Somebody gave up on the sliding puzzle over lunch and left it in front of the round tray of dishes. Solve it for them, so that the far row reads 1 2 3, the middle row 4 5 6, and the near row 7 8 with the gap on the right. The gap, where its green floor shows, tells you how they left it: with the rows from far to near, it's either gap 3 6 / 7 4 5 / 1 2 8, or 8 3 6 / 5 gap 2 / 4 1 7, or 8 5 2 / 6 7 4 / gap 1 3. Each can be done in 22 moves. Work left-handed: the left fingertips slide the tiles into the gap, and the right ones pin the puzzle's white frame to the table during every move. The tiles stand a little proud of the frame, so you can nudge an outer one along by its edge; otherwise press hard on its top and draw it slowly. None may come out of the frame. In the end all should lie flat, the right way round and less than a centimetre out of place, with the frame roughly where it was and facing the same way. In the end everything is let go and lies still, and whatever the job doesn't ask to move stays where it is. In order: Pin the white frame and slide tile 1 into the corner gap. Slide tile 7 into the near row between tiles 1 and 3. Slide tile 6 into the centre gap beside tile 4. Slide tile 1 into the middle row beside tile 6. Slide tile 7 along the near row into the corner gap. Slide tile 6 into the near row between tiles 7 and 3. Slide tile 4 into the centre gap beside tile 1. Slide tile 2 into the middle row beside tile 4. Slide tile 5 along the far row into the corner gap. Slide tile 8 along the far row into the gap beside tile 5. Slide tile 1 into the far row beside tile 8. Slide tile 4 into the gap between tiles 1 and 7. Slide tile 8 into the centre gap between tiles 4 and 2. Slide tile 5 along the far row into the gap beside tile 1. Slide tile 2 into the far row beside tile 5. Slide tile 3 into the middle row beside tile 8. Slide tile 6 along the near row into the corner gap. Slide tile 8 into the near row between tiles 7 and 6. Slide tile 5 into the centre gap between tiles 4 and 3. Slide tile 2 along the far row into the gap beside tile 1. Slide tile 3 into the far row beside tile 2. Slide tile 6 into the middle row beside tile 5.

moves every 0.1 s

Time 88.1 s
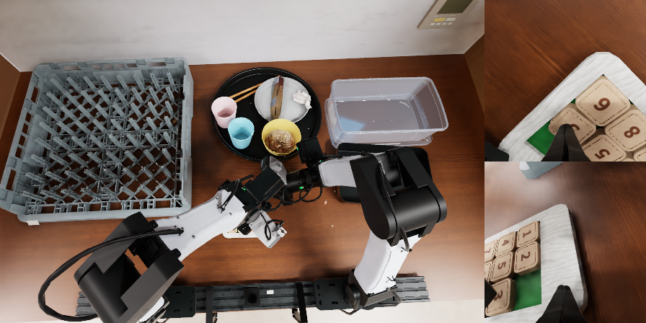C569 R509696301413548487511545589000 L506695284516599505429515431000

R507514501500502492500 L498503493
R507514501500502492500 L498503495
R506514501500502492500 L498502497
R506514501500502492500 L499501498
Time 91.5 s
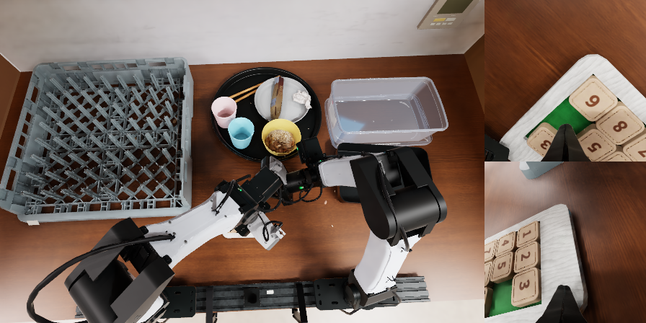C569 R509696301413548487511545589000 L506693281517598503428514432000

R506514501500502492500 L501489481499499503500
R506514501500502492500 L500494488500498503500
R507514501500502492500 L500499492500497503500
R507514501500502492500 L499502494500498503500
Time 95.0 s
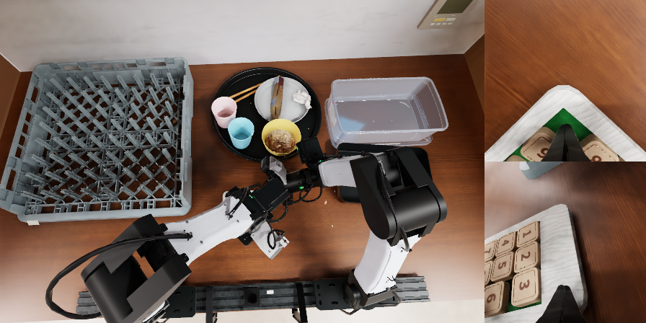C569 R509696301413548487511545589000 L506697277511599499429507430000

R507514501500502492500 L497501521504502497500
R506514501500502492500 L499487514505502496500
R507514501500502492500 L501474509506501494500
R507515501500502492500 L500475507506500495500
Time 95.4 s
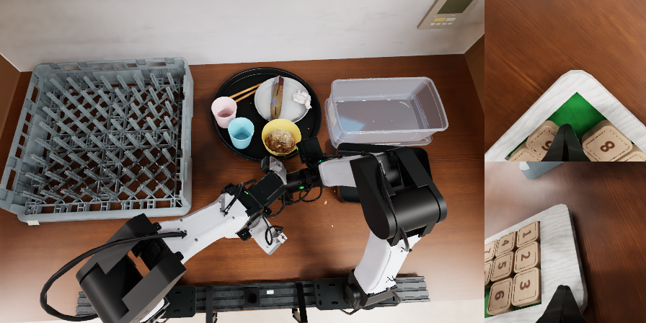C569 R509696301413548487511545589000 L506696280513599500428510431000

R506514501500502492500 L499480505504500497500
R506514501500502492500 L497491502
R507514501500502492500 L498494503
R507514501500502492500 L500494505
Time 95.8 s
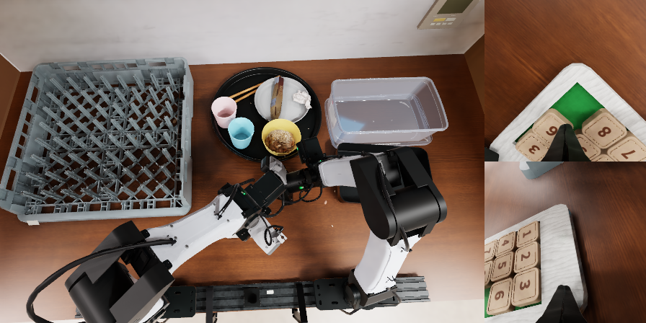C569 R509696301413548487511545589000 L505692280515599502429512431000

R506514501500502492500 L500494504
R506514501500502492500 L500494504
R507514501500502492500 L500494504
R507514501500502492500 L500494504
R506514501500502492500 L500494504
R506514501500502492500 L501496503
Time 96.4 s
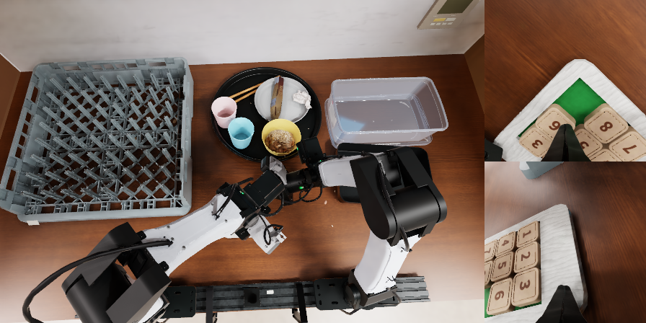C569 R509696301413548487511545589000 L505691280516599503429514431000

R506514501500502492500 L501498502
R507514501500502492500 L501499501
R507514501500502492500 L501499501
R506514501500502492500 L501498501
R506514501500502492500
R507514501500502492500
R507514501500502492500
R507514501500502492500
R508503501500502492500 L496494504501499501500
R509492500500502492500 L492489507501499503500
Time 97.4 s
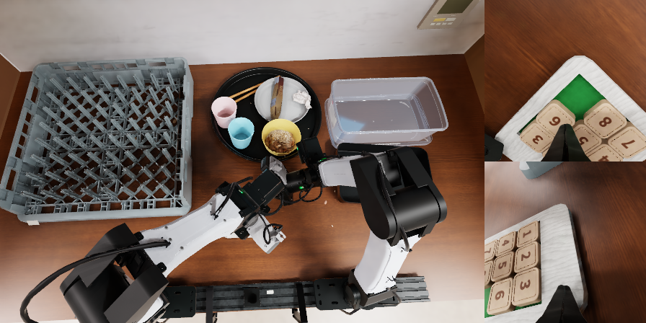C569 R509696301414549487512546588000 L504690281515599503429513431000

R514477500501502492500 L488482511501499505500
R515462501504501494500 L486478513501500506500
R512456506508500500540 L488480512501501505540
R506455510511498504540 L491485510502501503540
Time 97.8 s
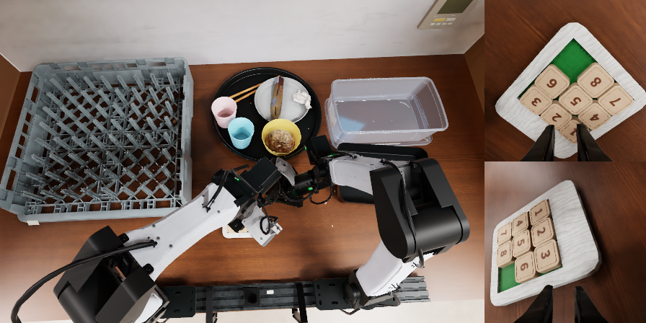C569 R516692298420558486520549584028 L500683284508600503429508430028

R503460511510498506540 L493490506501501502540
R501464509509498506521 L494493504501501502521
R499466509509498507511 L496494504501501502511
R498467509509498507500 L497496503
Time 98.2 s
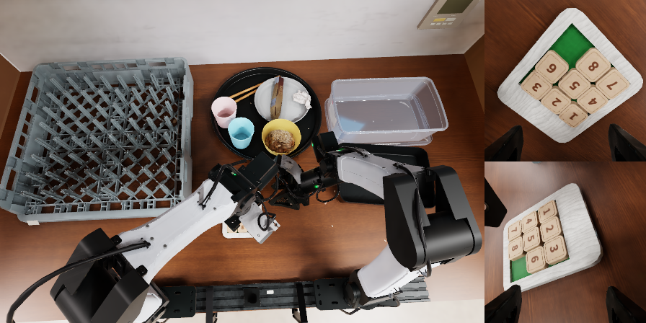C569 R519688298420559485520549585059 L498681286506600504429507430060

R498468509509499507500 L497496502
R498468509508499507500 L496496502500501501500
R498468508508499507500 L497496502
R497469508508499507500 L497496502500500501500
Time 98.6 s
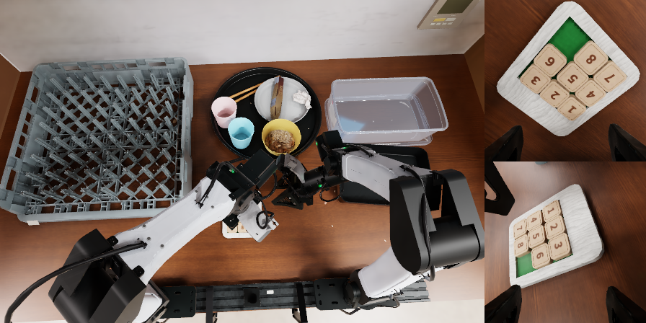C569 R521685297420559485520548585059 L496679286505600503428506430060

R496471509508499507500 L498498501
R494473509508499507500
R493475509508499507500
R493476509507499507500
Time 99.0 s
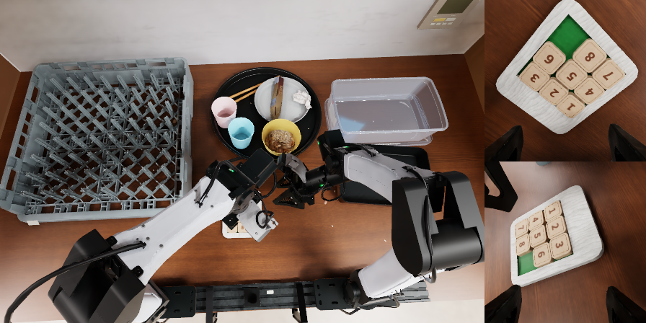C569 R521684297420558486519547586059 L496679286505600503429506430060

R493475508507499507500
R493476509507499507500
R493479507506500506500
R495486503503500505500
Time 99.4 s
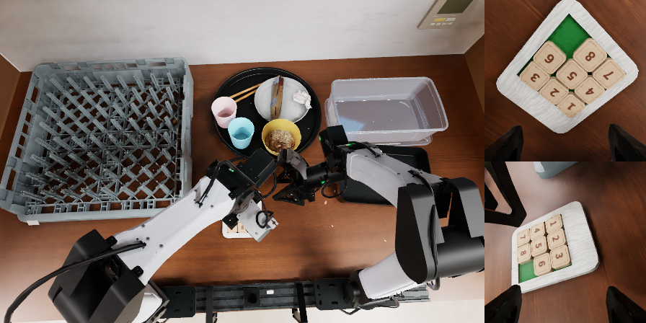C569 R520680300418556489517543589059 L496679286505600504429506430060

R497493500
R498497500
hold
hold
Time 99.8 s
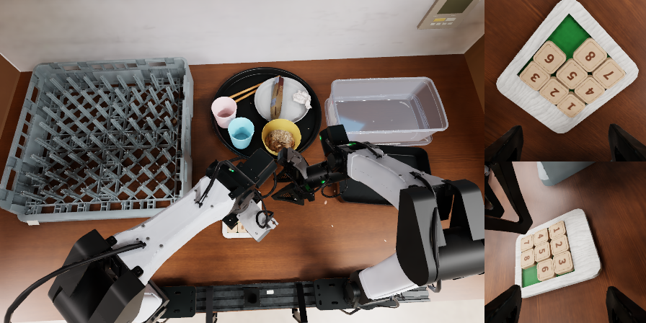C569 R519678300417554489516543589059 L496679286505600504428506430060

hold
hold
hold
hold
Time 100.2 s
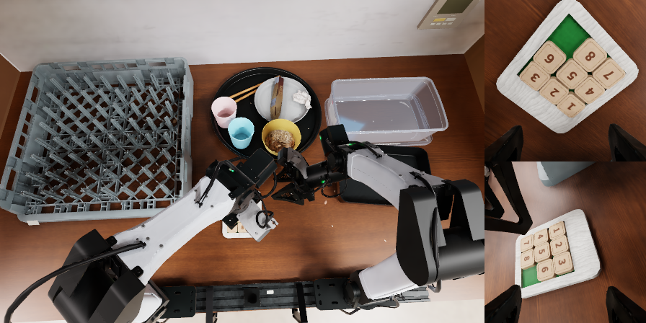C569 R519678300417554489516543589059 L496679286505600504428506430060

hold
hold
hold
hold
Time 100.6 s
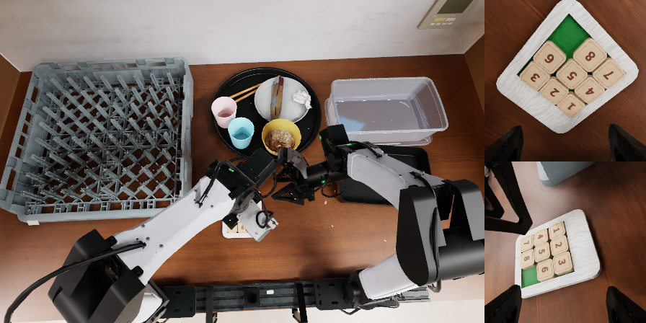C569 R519678300417554489516543589059 L496679286505600504428506430060

hold
hold
hold
hold
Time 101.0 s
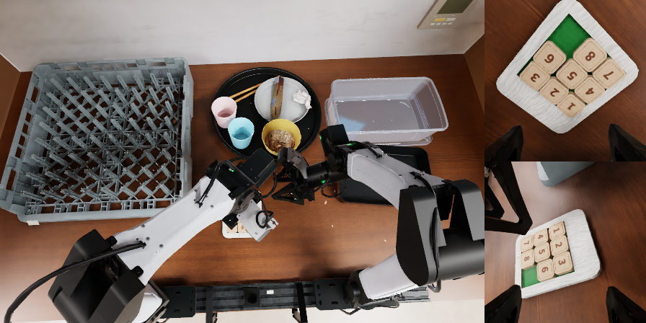C569 R519678300417554489516543589059 L496679286505600504428506430060

done
